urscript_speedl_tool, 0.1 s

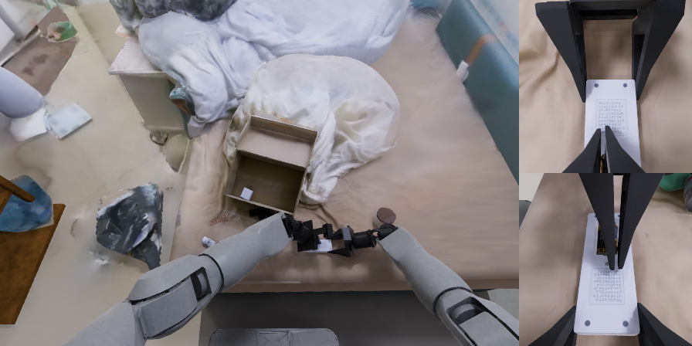R 270 961 289, -85 53 -1, -1 -1 100, 45. L 222 944 296, 66 75 -1, -2 1 -100, 3. Base. Camera 976, 0 84 54, 100 0 0

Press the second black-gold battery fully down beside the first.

speedl(in_tool([0.000, 0.000, 0.000, 0.00, 0.00, 0.00]), a=5) # right
rq_move(163) # right
speedl(in_tool([0.006, 0.006, 0.000, -0.01, 0.05, 0.03]), a=5) # left
rq_move(242) # left
set_base([0.000, 0.000, 0.00])
